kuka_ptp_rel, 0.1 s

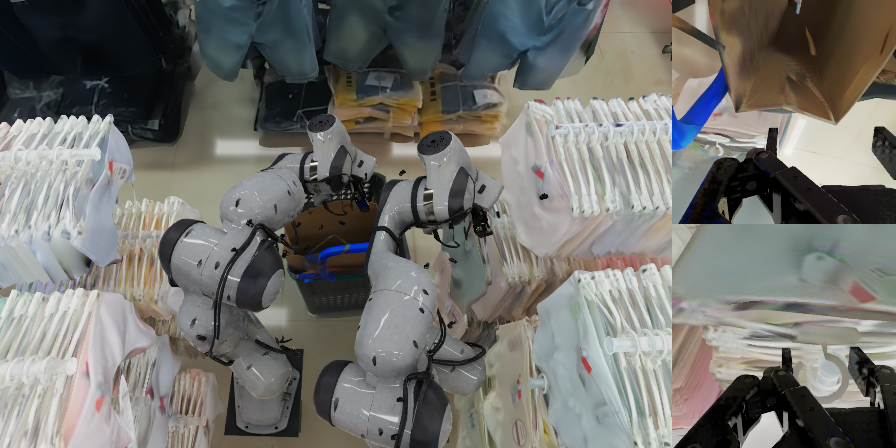R joints -31 -51 21 -150 -15 108 69, 299 -349 978, -2 -50 -86, 99 9 -7, 49. L joints -49 -6 24 -135 -21 135 60, 452 -60 828, 0 -31 -95, 95 28 -10, 74. Camera -260 -13 1983, 48 2 -88, 3 -100 -1

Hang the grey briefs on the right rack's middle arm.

R: PTP_REL {A1 -0.10, A2 0.25, A3 0.14, A4 -0.24, A5 0.01, A6 0.51, A7 0.21}
R: GRIP(18.0)
L: PTP_REL {A1 0.10, A2 -0.03, A3 0.14, A4 0.02, A5 0.03, A6 -0.10, A7 0.18}
L: GRIP(74.7)
